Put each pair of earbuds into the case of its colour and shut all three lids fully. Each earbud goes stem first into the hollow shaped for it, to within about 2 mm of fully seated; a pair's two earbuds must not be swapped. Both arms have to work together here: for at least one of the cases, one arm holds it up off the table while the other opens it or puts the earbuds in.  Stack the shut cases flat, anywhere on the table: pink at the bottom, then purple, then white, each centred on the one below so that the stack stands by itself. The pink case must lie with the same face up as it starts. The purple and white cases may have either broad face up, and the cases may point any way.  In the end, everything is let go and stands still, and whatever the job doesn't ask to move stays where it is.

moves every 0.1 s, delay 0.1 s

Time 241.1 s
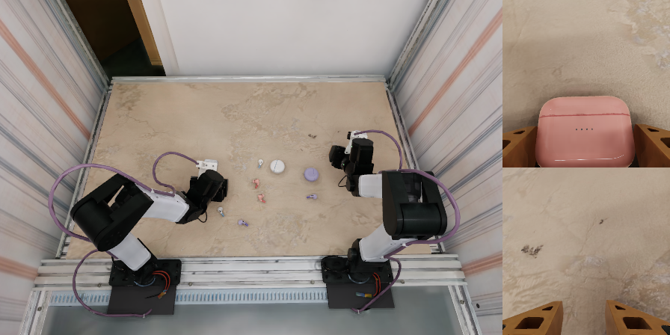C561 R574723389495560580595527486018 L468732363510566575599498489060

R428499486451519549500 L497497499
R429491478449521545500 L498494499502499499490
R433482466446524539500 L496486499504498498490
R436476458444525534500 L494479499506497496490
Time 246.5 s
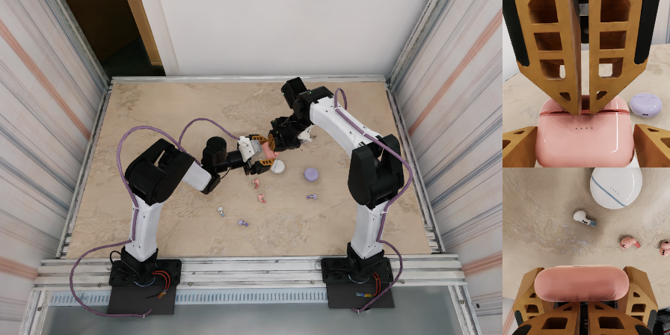C561 R516704376453588497530513406003 L517709378593510534532516407060

R509498503503502498500 L500496500
R510497503503502498500 L500495500
R512497503503503498500 L500495500
R513498502502503498500 L500494500
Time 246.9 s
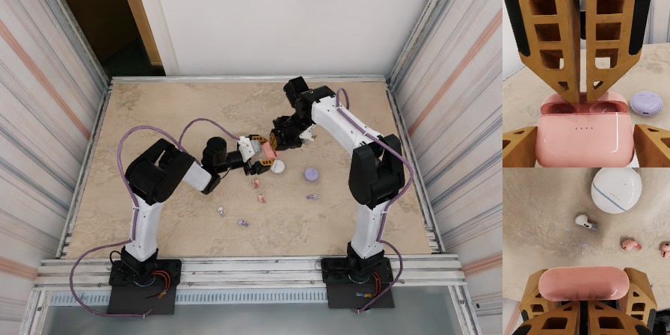C561 R518704377453588498528513405003 L517710378593510535533516407060

R513500502502503497500 L500493499503501498490
R512503501501502497500 L501494499503501498490
R510500499501502498500 L501494499
R508497496501502500500 L500497499
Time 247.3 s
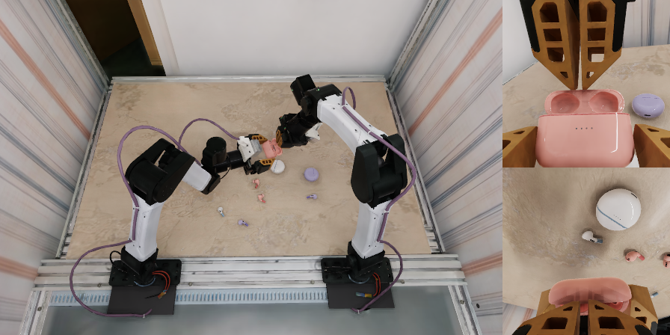C561 R523704380455589502524514404003 L517708378593508535533518407060

R508491494502501501500 L500504499
R509486494503502501500 L500505499
R505484494504500502500 L500504500
R500483493505499502500 L499507500497499502490
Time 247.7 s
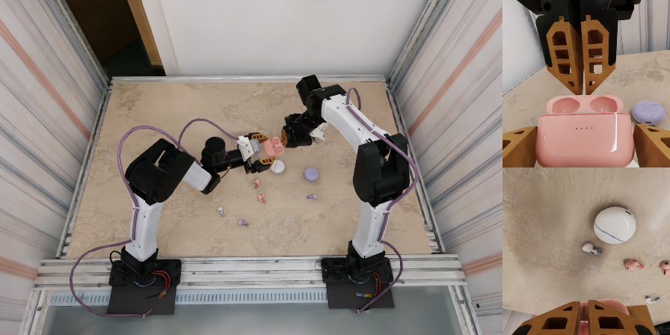C561 R526706381456590502520512403003 L517706378594505534532520407060

R496484492504498502500 L499508501496499503490
R495485492504498502500 L499508501497499503490
R494486492504498502500 L499508501497499503490
R495486492504498502500 L499506501497499502490
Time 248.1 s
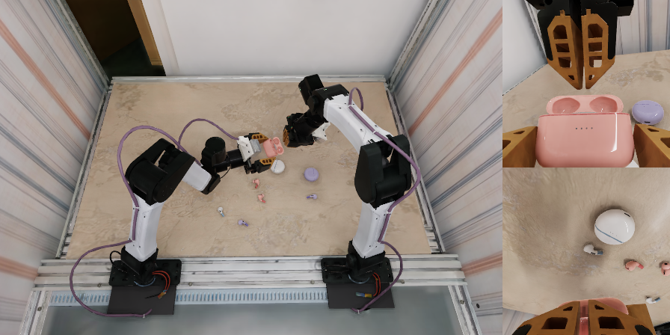C561 R528705381457590503519513403003 L517706378594506534532519407060

R495487494504498502500 L500504501
R496491497503498502500 L500502501
R496498498
R496502498
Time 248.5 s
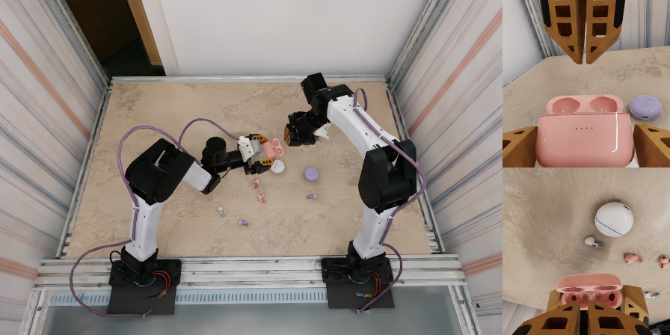C561 R528701380456589506519516403003 L517708377594508533532517407060

R496502499 L499498501
R497501500 L499498501
R498501500 L500498501
L500498500
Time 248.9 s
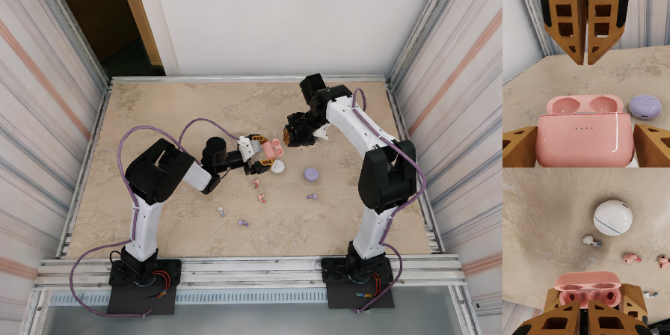C561 R527701379455589506520516403003 L517708377594508533532517407060

L500498500
L499498501
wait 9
R499500500499500500540 L500499500
R499500500499500500540
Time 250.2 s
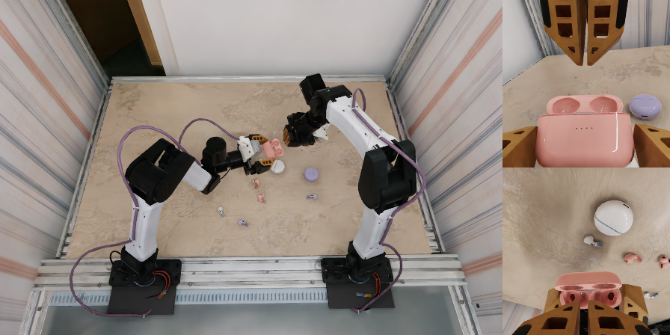C561 R527701380455589506520517403012 L517708377594508533532517407060

R505496501500502500523 L500493505501498498490
R510491503502503501500 L500488511501497496490
R509472499509499501500 L498472527502492491490
R507452493517495502500 L497456542502488486490
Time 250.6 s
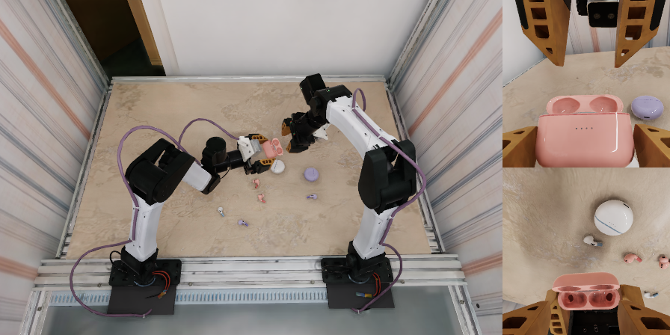C561 R527701380455589506520517403043 L517707378593507535533517407060

R497434481526485501500 L492438556504485480490
R487425471532476499500 L487431561504483477490
R471458465527464492500 L482429558504484475490
R460494464521455484500 L479432555503486475490
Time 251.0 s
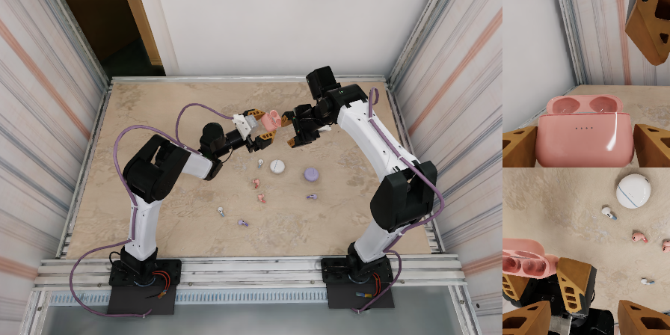C561 R524683374449584520534541415043 L515687394587487547549516414060

R461535473509459480500 L475435550503488474490
R466557482501466479500 L471439547502489474490
R476572490494476479500 L471450541501491476490
R483576492490481479500 L473458535500493478490
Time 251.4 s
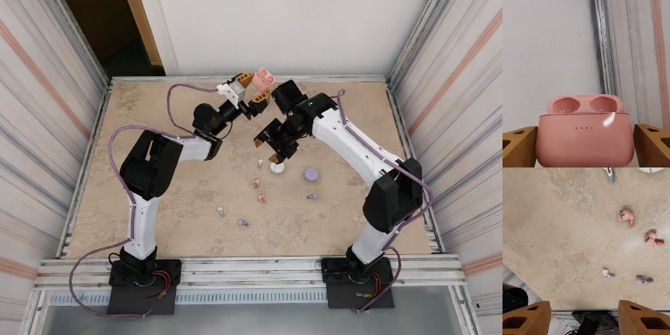C561 R509692362455589503571538441043 L508660408574460554562510422060

R490569493490486481500 L481476527500495485490
R495562493491488483500 L488491521499497491490
R499542495494493487500 L496509517497498497490
R501527498496496490500 L501519515496499501490
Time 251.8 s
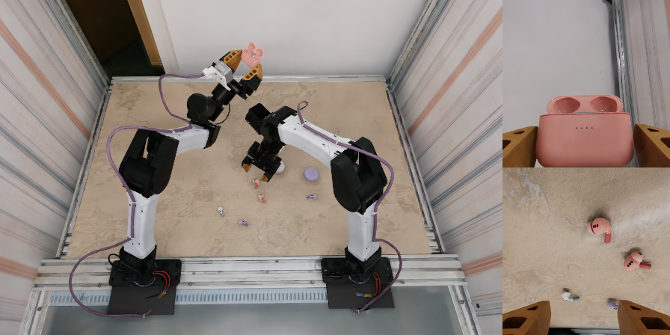C561 R503716357471594483585517450043 L502646412564445554567504426060

R503511502500499493500 L503522515495499502490
R504504505501500494500 L503521514495499502490
R505501505502500495500 L503520514495499502490
R505501505502500495500 L503520514495499502490
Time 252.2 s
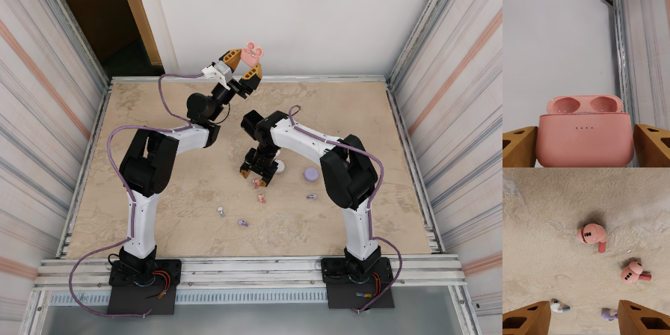C561 R503721355475595479587513452043 L501646413563445554567504426060

R505501505502500495500 L503520514495499502490
R505501505501500495500 L502519512495499502490
R505501503501500495500 L501514509496499501490
R505502501500500496500 L500507506
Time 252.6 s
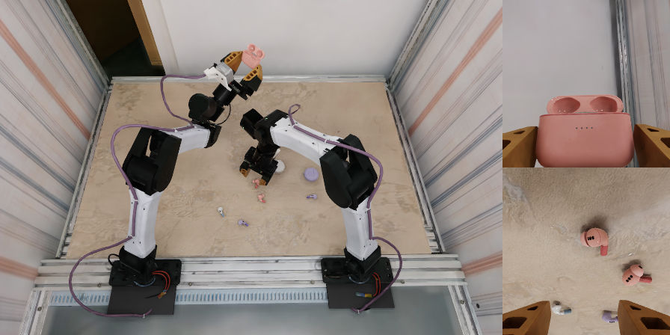C561 R503721357476595481587513452043 L502650415564447556567503426060

R505502498499500497500 L500502503
R503501498
hold
hold
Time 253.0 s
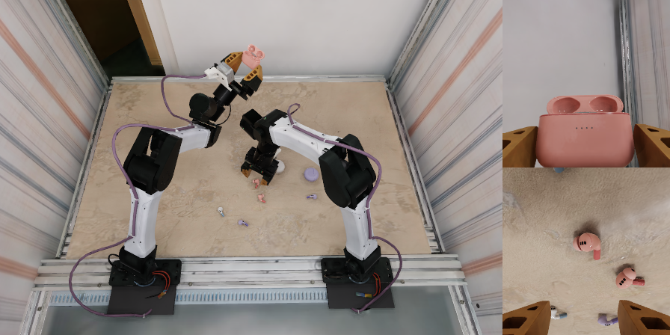C561 R504721357479596481587509452043 L502651416564448557568502426060

hold
hold
R500503502499499500500
R501507503498498498500
R502514505496497497500
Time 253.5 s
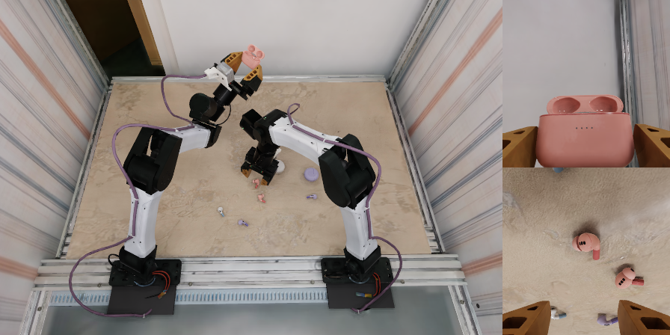C561 R504721357480596480588509453043 L502651416563448557568502426060

R505520506495496495500
R506522507495497495500
R505521506495499496500
R505517506496501497500
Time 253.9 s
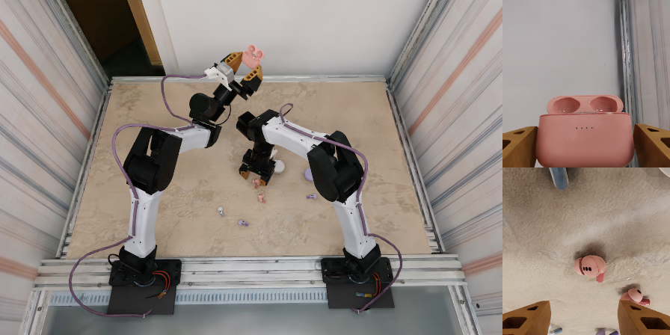C561 R503728358484596475590503457043 L502651416563448557568502426060

R506514506497502497500
R506511506498503498500
R506510505498503498500
R506507504498502498500
